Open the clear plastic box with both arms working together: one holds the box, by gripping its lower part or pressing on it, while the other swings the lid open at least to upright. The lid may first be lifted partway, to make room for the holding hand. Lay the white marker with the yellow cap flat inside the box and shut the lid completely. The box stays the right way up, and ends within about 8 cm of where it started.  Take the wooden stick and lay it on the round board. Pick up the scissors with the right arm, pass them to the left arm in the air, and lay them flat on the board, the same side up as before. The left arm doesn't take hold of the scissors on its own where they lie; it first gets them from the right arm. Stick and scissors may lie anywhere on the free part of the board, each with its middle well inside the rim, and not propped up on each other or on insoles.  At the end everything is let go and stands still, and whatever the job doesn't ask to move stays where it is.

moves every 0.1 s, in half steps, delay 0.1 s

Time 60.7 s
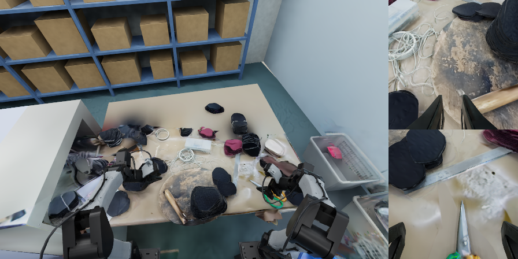C549 R579700341443570544562502578098 L453689344575561526533500406020

R530526489505502496500
R524522491503502495500
R519518492
R519516492
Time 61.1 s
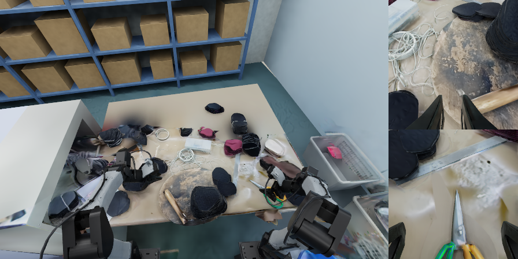C549 R583703340444570545564502577098 L453689344575561526533500406020

R519518492
R519516492503502495500
R519514492503502495500
R515512493
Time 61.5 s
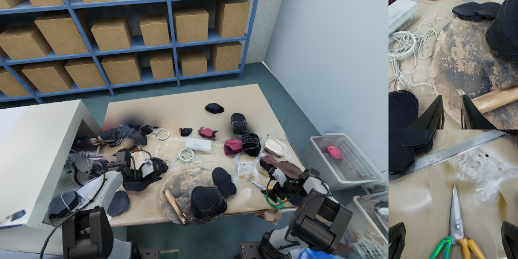C549 R585705339445570546565501576098 L453689344575561526533500406020

R509508495
R506508495
R506506495
R506506495
R506506495
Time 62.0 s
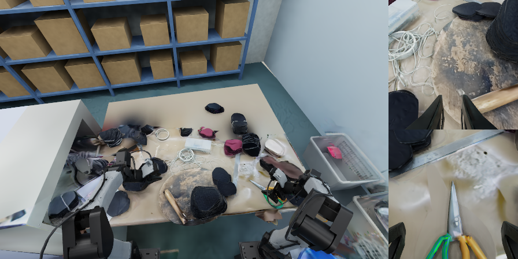C549 R586705339446570546565501576098 L453689344575561526533500406020

R505504496
hold
hold
hold
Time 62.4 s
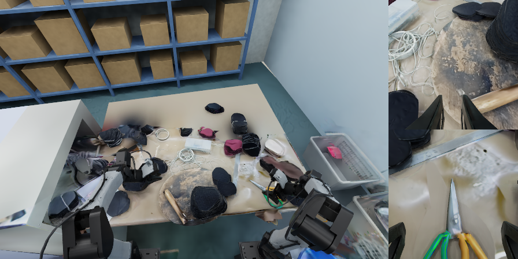C549 R586706339446571546565500576098 L453689344575561526533500406020

hold
hold
R497510503500500500460
R495520507500500500460
